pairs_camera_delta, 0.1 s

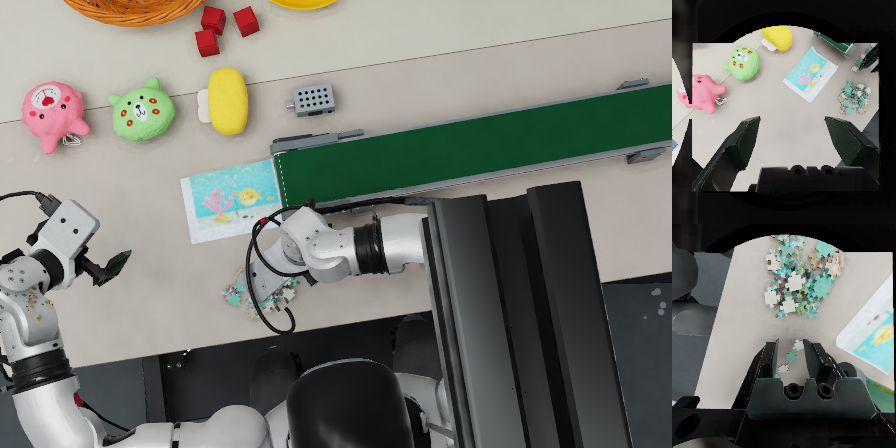R -49 52 1211, -3 21 98, -63 -77 14, 29. L -306 15 1097, 41 -36 84, 77 63 -11, 76. Camera 1240, 0 -16 -99

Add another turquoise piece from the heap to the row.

R: position x=-48 y=+7 z=-3 rotation rx=+0.0 ry=+0.5 rz=+6.5 grip=+1 | L: position x=+0 y=+0 z=+0 rotation rx=-0.1 ry=+0.0 rz=-0.1 grip=-1
